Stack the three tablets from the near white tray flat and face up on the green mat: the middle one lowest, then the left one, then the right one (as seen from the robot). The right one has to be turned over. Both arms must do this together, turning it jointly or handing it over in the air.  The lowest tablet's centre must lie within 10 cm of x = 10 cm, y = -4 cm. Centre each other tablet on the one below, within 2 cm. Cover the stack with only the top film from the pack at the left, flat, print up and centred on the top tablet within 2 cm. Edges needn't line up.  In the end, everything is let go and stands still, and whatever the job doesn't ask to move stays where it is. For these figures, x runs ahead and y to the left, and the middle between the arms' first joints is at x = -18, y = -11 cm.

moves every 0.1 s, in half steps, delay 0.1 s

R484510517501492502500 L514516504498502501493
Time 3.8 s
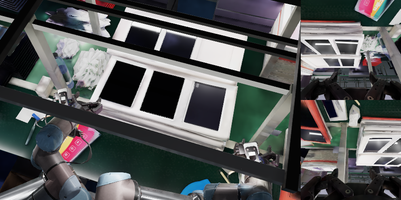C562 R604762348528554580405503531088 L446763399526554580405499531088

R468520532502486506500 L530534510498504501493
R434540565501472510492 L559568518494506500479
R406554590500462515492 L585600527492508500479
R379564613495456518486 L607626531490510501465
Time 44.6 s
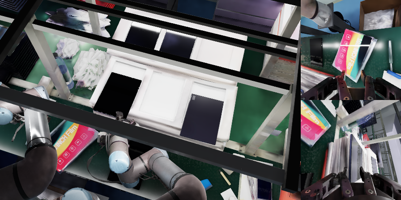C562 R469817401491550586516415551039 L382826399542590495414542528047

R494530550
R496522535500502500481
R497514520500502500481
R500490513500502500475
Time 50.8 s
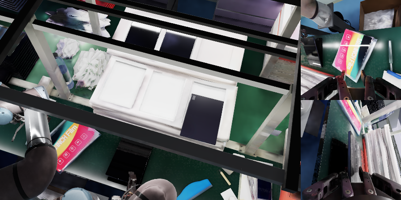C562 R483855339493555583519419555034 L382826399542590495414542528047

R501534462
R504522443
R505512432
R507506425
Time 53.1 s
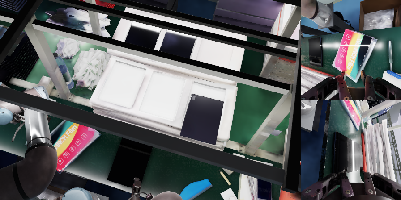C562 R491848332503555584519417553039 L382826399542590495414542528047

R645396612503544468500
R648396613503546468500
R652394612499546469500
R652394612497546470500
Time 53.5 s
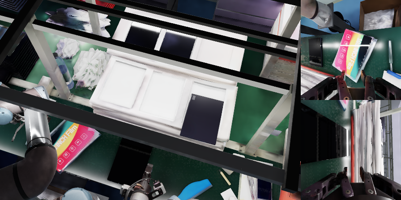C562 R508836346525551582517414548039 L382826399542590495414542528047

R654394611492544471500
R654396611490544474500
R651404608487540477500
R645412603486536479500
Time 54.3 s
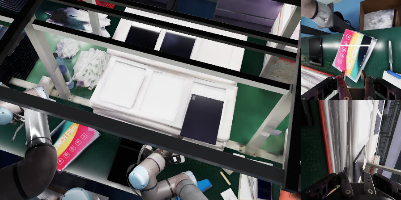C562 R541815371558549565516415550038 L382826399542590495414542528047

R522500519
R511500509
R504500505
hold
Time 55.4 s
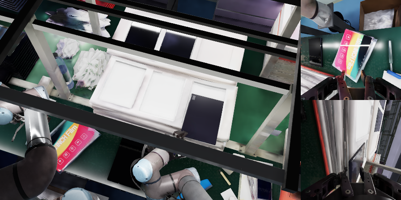C562 R546815374560549563516415551038 L382826399542590495414542528047

R544532543
R542532542
R538530539
R526522526502498499482
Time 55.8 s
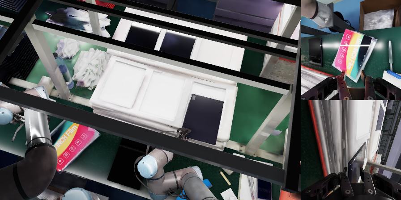C562 R550819379560549563516415551038 L382826399542590495414542528047

R517514514502498499482
R509494508500500500475
R506476505500500500475
R505442511500500500477
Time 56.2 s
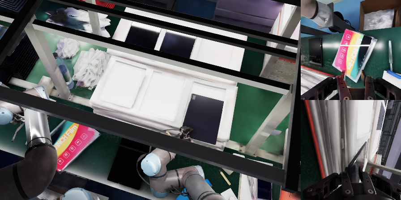C562 R553820382560549564516415550027 L382826399542590495414542528047

R508414519500500500485
R510394528500500500480
R513382538500500500482
R512374532500500500481
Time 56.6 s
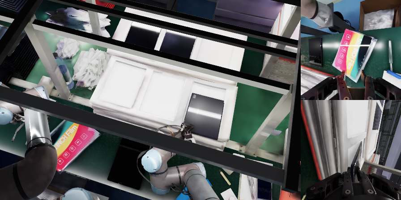C562 R554812384560549564516415550018 L382826399542590495414542528047

R509368524500500500484
R504378507500500500487
R500390494500500500489
R499418490500500500490
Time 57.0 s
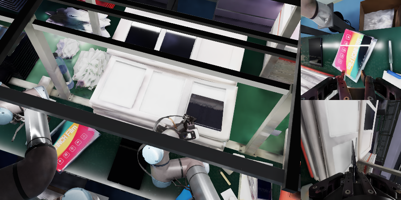C562 R555797387559549564516415551010 L382826399542590495414542528047

R500446492500500500490
R498468494500500500490
R499482496
R499490498
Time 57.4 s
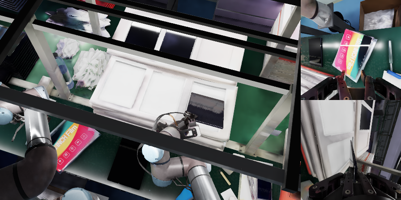C562 R554790386559549564516415551010 L382826399542590495414542528047

R499494498
R501496498
hold
hold
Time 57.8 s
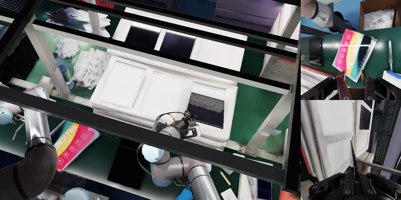C562 R554789386559549564516415551010 L382826399542590495414542528047

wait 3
R491494482502500501490 L516492491505508496500
R481484464 L534484482511518495500
R447472434510498507490 L568468461524536489500
R417464408517494514490 L597456447533550484500
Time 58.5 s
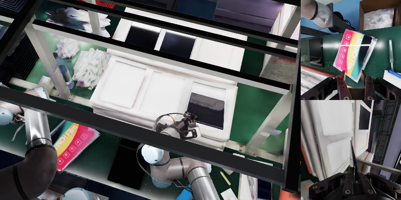C562 R554788384559549564516415550010 L383826398543590496415542531047

R388462387521490523490 L620444433542562481500
R369462372526488532490 L636436425548570480500
R356466363526484538490 L643434420555574480500
R350470359524482545490 L647432417556576479500
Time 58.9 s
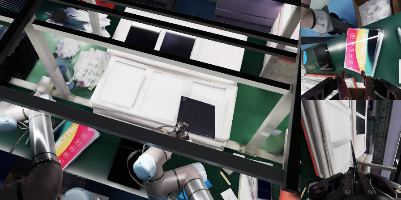C562 R541783372553548570522413543010 L396819391549587499428541557047

R347472355521478550490 L649432417559576481500
R346474353520476553490 L648432415561576480500
R347478355509470545490 L646432415563576479500
R347482355501466537490 L642432416563576479500
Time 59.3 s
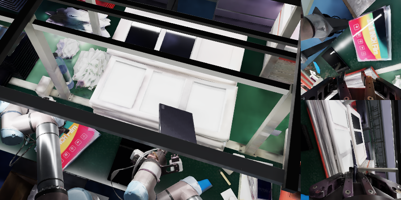C562 R523779355537549579535414537010 L414811382556583503454528584047

R355504368485464527490 L638432418564574477500
R363522380470462519490 L636434418564572477500
R386534404466468512490 L633434419566570476500
R407540423463472509490 L630434418566570476500
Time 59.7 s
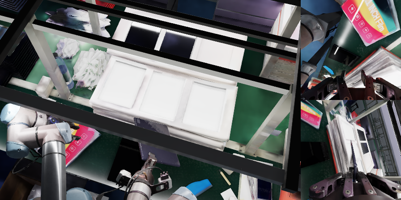C562 R505779339519556581540421546010 L431803372565576505484506599047

R437532450473482506490 L628436417567568474500
R461520468482488503490 L626436417567568474500
R478512481490494503490 L620438419569566471500
R489504491494496502490 L616438420568566470500
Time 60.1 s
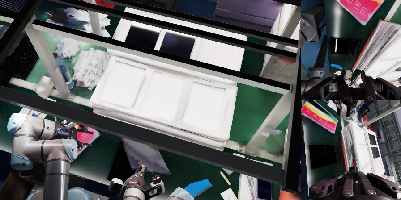C562 R497783332510566574538428559010 L446795362574567505512479597047

R494502495 L610440422570564469500
L607440423568562468500
L597452432560552470500
L588462439550544473500
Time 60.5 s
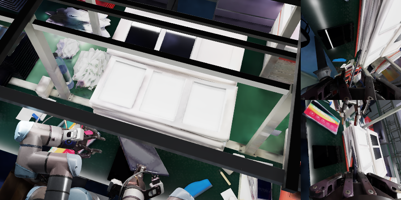C562 R496784331509568573538430560010 L460788353583556502532450581047

L574478453536532479500
L561492465525522484500
L541498477514514492500
L525500486507508496500
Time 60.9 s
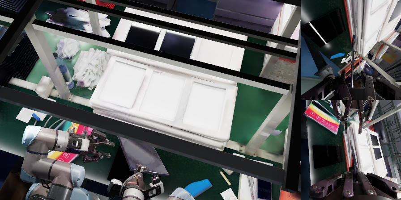C562 R496784331508568573537430561010 L469784347588548498537434565047

L514500492
L507502496
L503502497
hold
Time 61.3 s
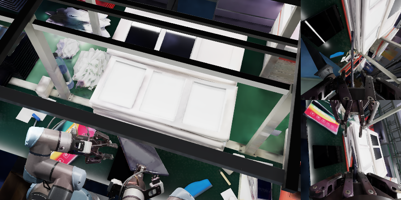C562 R496784331509568573537430561010 L472784346588547497538432563047

hold
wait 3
L509504502
L519508501
L534516501
